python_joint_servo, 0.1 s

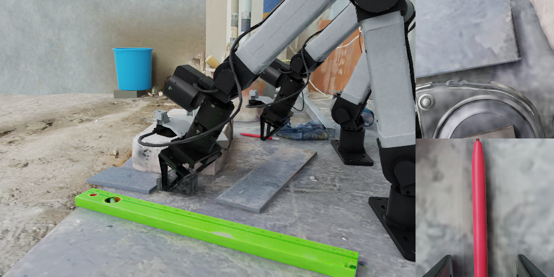R joints -29 71 26 -21 -3 -6, 223 -319 14, 39 -16 -91, -38 -92 0, 45. L joints -13 105 59 -16 6 10, 404 97 25, 45 -20 -87, -40 -91 1, 89. Camera 247 797 305, 14 -95 -27, -99 -14 0
right.servo_j([-0.511, 1.231, 0.455, -0.361, -0.045, -0.101])
right.gripper.move(0.045)
left.servo_j([-0.224, 1.830, 1.032, -0.273, 0.105, 0.167])
left.gripper.move(0.089)

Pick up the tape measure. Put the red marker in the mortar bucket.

right.servo_j([-0.509, 1.237, 0.447, -0.355, -0.048, -0.110])
left.servo_j([-0.223, 1.827, 1.027, -0.271, 0.088, 0.152])
left.gripper.move(0.088)
